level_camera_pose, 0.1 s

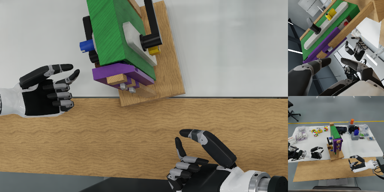R -72 648 -17, -65 13 75, -47 71 -53, 18, tips -4 117 203, -4 155 208, -13 120 143, -34 125 144, -52 130 146. L -298 699 119, 85 -1 52, 8 99 -13, 24, tips 10 113 206, 12 158 210, 20 119 144, 41 125 145, 59 131 146. Camera 859, -21 97 8, 98 21 0
R482662246435513575453571447018t500500500i500500500m500500500r500500500l500500500 L426675280585499552508599487024t500500500i500500500m500500500r500500500l500500500

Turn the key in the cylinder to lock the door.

done
